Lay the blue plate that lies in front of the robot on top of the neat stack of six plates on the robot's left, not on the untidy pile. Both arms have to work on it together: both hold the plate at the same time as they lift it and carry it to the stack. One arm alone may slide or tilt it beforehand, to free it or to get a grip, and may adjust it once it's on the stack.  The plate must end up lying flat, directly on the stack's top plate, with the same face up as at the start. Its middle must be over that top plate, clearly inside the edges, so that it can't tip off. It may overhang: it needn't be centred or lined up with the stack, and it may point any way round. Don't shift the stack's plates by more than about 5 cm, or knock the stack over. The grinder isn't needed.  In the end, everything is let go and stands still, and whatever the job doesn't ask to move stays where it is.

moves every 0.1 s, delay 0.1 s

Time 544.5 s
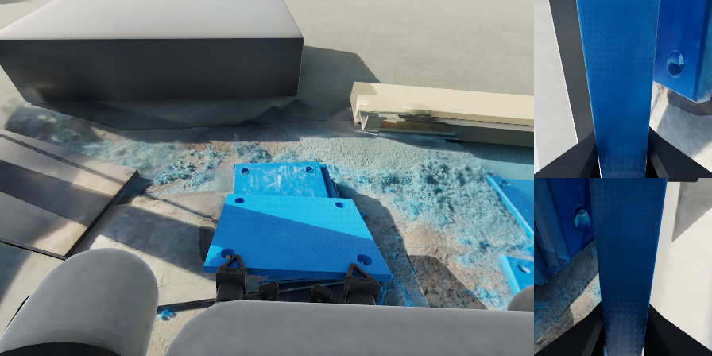C546 R558662325512536592501407536025e587600221 L483663331505536593496593464025e437600233

R500497501 L499497505 B522501499
R500497501 L500497506 B521500499
R500497501 L500497506 B520500499
R500497502 L500497506 B520500499
R501497502 L501497506 B515501500
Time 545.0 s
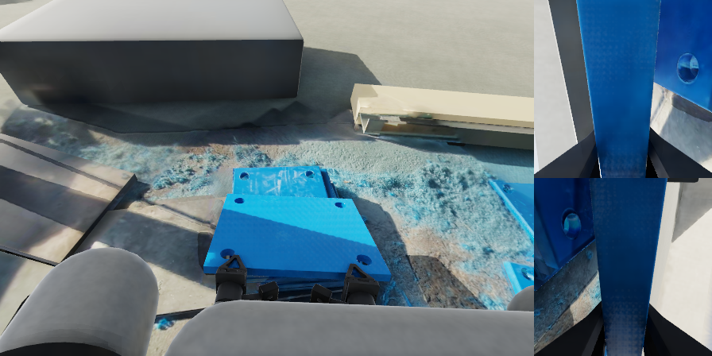C547 R558663324511536593501407536025e589601220 L484664329504536593497593464025e439602230

R501497501 L500497505 B511501500
R501498501 L501497507 B506501499
R501498501 L501498506
R501498501 L500498505
L501498506
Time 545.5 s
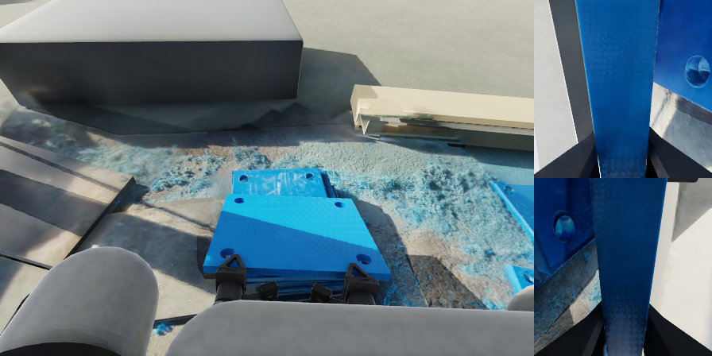C546 R561662327512536593501407536025e591600223 L486663333504536593496593464025e441601234

L501498506
L500498504
L500499504
L500499504
R500502499500500500504 L500502503499501501504
R500506497 L500505501
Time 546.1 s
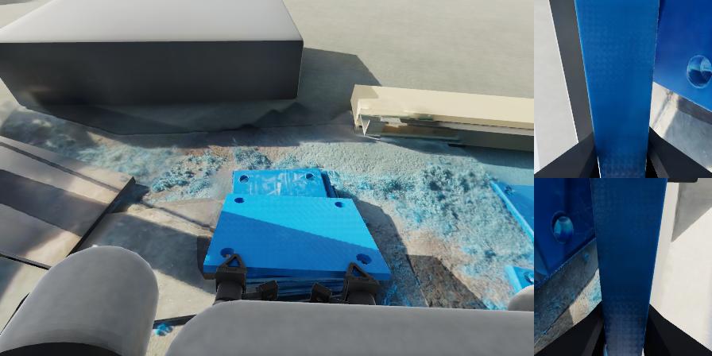C546 R561662327511536593501407536025e591600223 L486663333504536593496593465025e441601234

R501512495 L500512499499501501506
R501517493498500500500e486505490 L500516496e513506489
R501521491497501500506e483506488 L500520495497501500508e517507486
R500523489497501500500 L500523493496500499500
R500527488496501501500 L500526492495500499509
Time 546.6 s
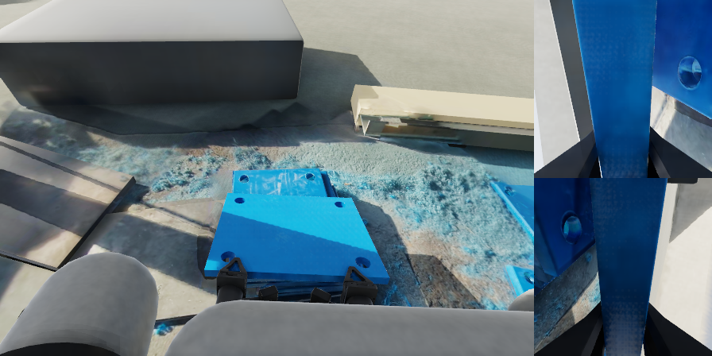C546 R561667326511535593500406535026e586602221 L486668332505534594494594466026e446603231

R500527488496501501500 L500527492496500499500
R500529488496501501506e482506495 L500528492495500499509e519507493
R500530489496501501500e480507495 L500529492495500499500e522508492
R500529489496501501500 L500529492495499500508
R499528489495501501500 L501527493495499499500
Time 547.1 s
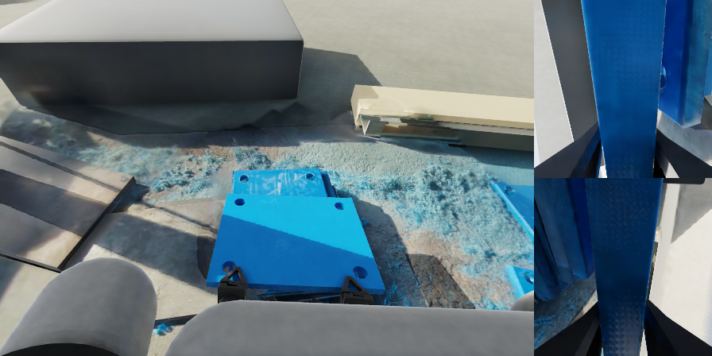C546 R561677324511536593500407536030e580606221 L486678330506536593494593465032e453607230

R500526490495501501505 L501525493494500499507
R500525490495501501500e483505498 L500524494494500499500e517505499
R500523491495501501500e481505497 L500522495495500499500e519505497
R499521491495502501490 L500521495495499500500
R498517490496501502490 L500516495495500500500
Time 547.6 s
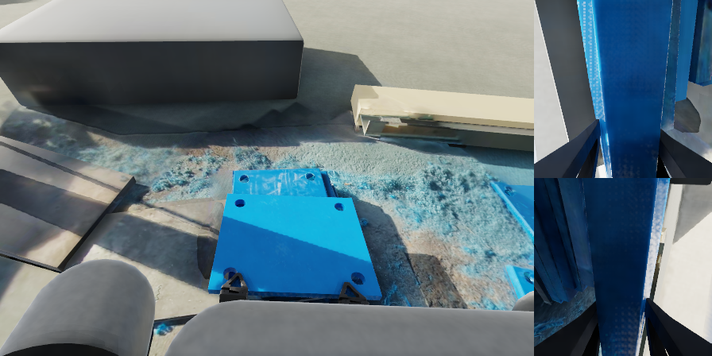C546 R561685323511537592499407537033e574608222 L486685329506536593495593464037e460609230

R498516491496501502490 L500516495494500499505
R498516491496501501490e488501497 L500516495494500499500e512502498
R498514491496501501490e488501496 L499514496495500500500e514502496
R497512491496501501490 L499512496495500500500
R498513490496501501490 L500513496495500500500
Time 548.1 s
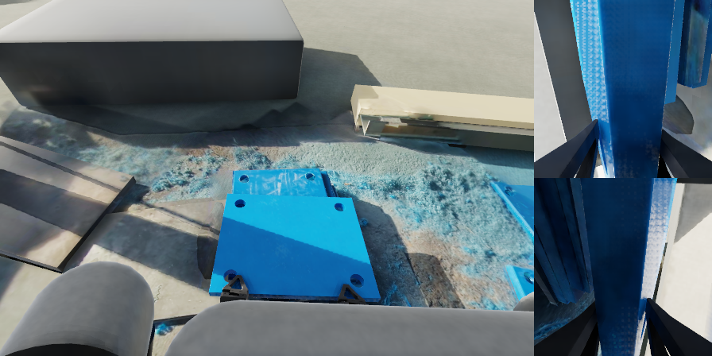C546 R562688323511537592500407537034e570609223 L487688328506537593495593463038e465610230

R498515490496501502490 L499515495495500500500
R497514490496501502490 L499514496495500500490
R497512490496501501490 L499513496496500500490e511501499
R496513490496501501490 L498513496496500500490e512501499
R500500500500500500490 L500500500500500500490 B500500500
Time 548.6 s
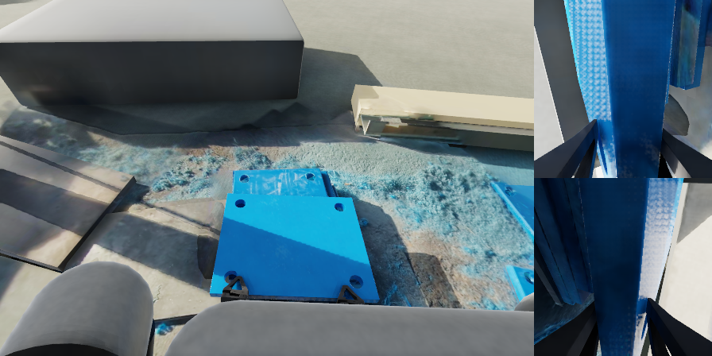C546 R562690323512538592500408539035e567610223 L487691328506538592495592462040e467611230

R500500500 L500500500
R500494499 L501494500
R498495497 L499495499
R498498497 L499498499499501500504
R498501497 L499502499e487498503
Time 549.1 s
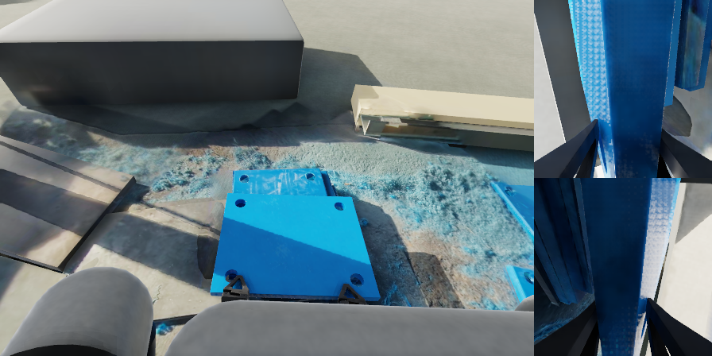C546 R562689324512538592500408538035e566610223 L487689329506537593496593463039e470611229

R498501497 L499502499e487498503
R498501497
R498501497
R498501497
R499501498499501500514 L499501499498500501514
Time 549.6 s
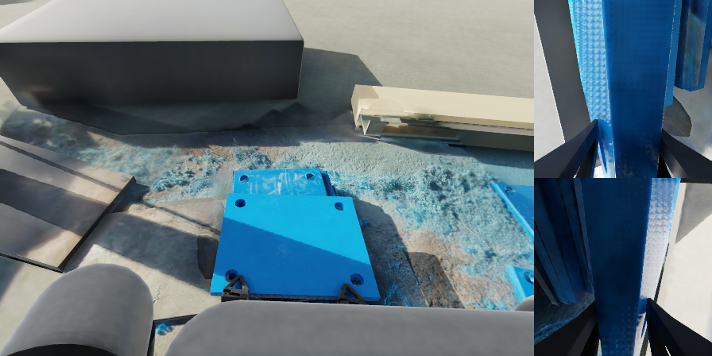C546 R562689324512538592500408538035e566610223 L487689329506537593496593463039e468611230

R499502498
R500502497498500500500 L501501499
R500503497498500500493 L504500499499501499495
R500502497 L503500500
R500502498498500500500 L502500499498500499504e507499495
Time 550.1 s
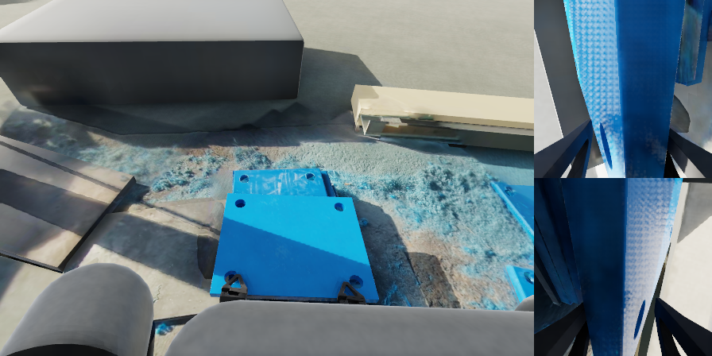C546 R562689324512539591500408539047e566610222 L486690329505539592494592462047e467611230

R500502498498500500508e494499497 L502500499498500499511e508499494
R500501499498500500508e493499496 L501499499499500499508
R500501498498500500511 L503500498499500499510
R500503497498500500506 L502500499499500500508
R500503497498500500514 L502500499499500500512
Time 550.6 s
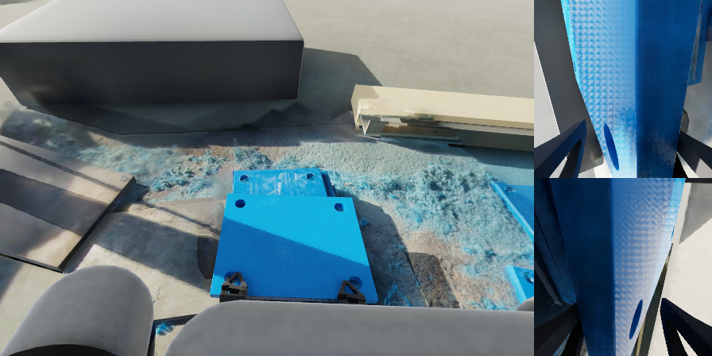C546 R562690324512540591500409541060e565610222 L486690329505540591494592460061e468611229

R500502498498500500510 L501500500498500500508
R500503497497500500514 L501500500498500500514
R500506496496500500509 L500500500499500500510
R500508496496500500510 L500501499499500500511
R500509494495500501506 L500501499498500500506e506499497
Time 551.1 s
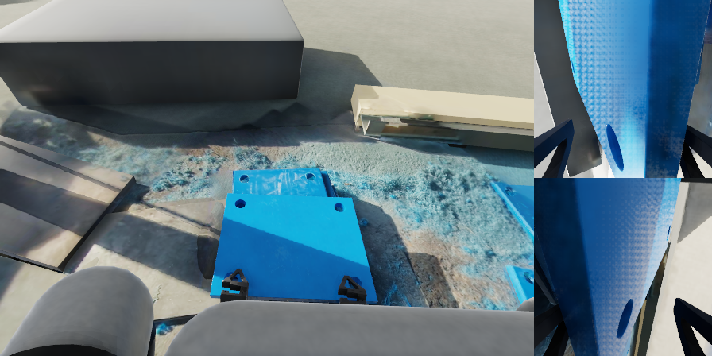C546 R562688325512539591499408539080e565610222 L486691329506541591495591459081e469611228

R500508494496500501500 Le505499497
R499507493497500501500
R499503496
R499503497
R499502497
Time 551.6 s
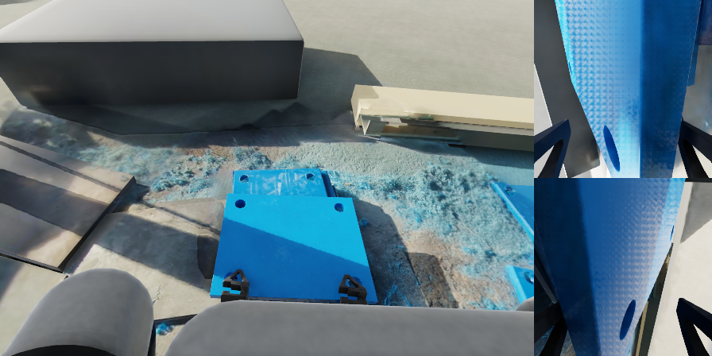C546 R562689325512541590500409541084e565610222 L487691329506543590494590458085e470611228

R500501497
R500500499 L499499501
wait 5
B495500500
B490500500
B486500500
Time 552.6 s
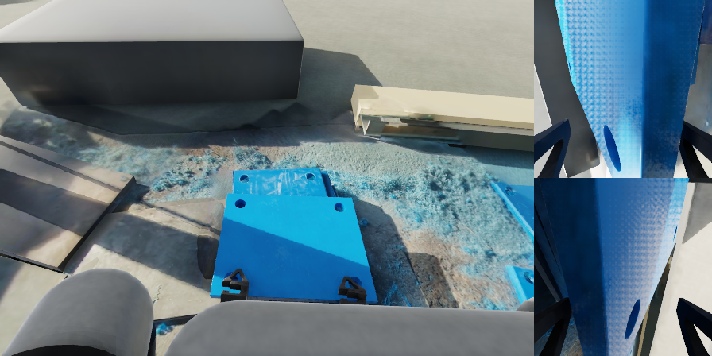C546 R562690324512542590500409542084e565610221 L486691329505543590495590457085e470611227

B482500500
B481500500
B481500500
B481499500
B481499500
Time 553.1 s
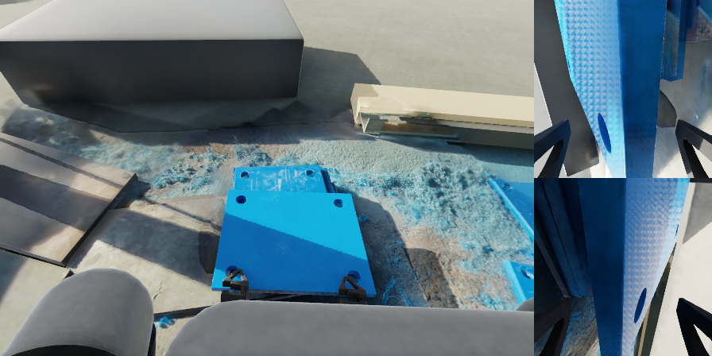C547 R560691320512542590500409542084e563611217 L484692324505543590495590457085e468612223

B481499500
B481500500
B482500500
B482500500
B482499500
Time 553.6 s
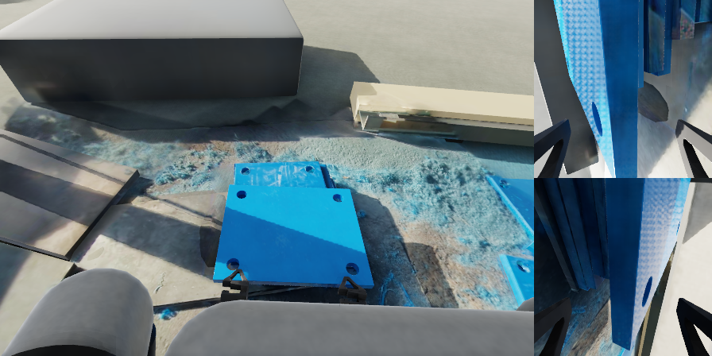C546 R562694319513542590500409542084e564615217 L486696325507543590494590457085e469616224

B481499500
B481499500
B481500500
B481500500
B481500500
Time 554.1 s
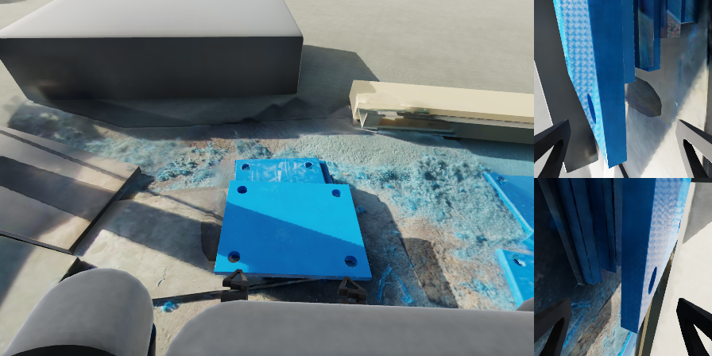C546 R560691320513542590500409542084e562611218 L484692326506543590494590457085e467612225

B481500500
B481499500
B481499500
B481499500
B481500500
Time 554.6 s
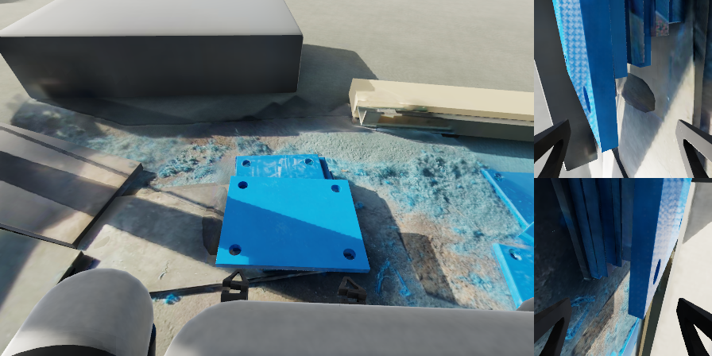C547 R559694320512542590500409542084e561614218 L483695325506543590494590457085e466615224

B482500500
B482500500
B482500500
B481499500
B481499500
